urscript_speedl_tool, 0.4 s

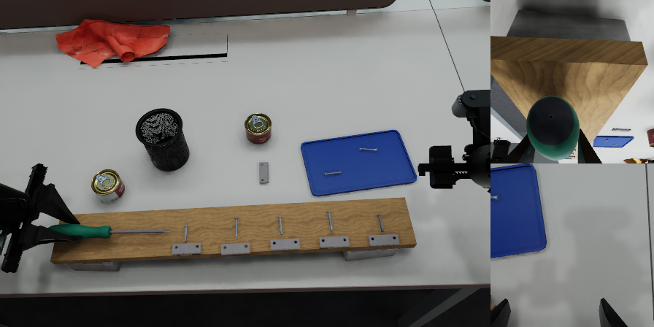R 297 568 330, 1 87 49, 100 0 -3, 60. L -319 598 257, 54 84 -1, -1 2 100, 26. Camera 691, -6 85 53, 100 7 0

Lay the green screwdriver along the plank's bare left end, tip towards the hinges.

speedl(in_tool([0.000, 0.000, 0.000, 0.00, 0.00, 0.00]), a=5) # right
rq_move(80) # right
speedl(in_tool([0.013, 0.004, 0.027, 0.00, 0.00, 0.00]), a=5) # left
rq_move(212) # left
